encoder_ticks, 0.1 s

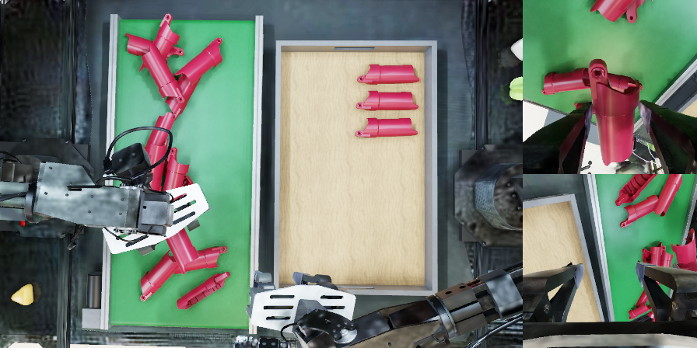R joints 23 10 -8 -17 71 -55, -134 -12 221, 14 37 -92, 10 92 38, 60. L joints -3 -9 20 -10 78 -120, -63 162 186, -17 0 -98, 45 -89 -8, 39. Camera 10 -1 885, 3 3 -100, 2 -100 -3
2311,2157,1954,1853,2860,1417,60,2017,1948,2271,1929,2941,684,39

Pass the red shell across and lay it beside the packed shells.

2290,2190,1906,1860,2874,1385,59,2061,2062,2126,1909,3046,797,0
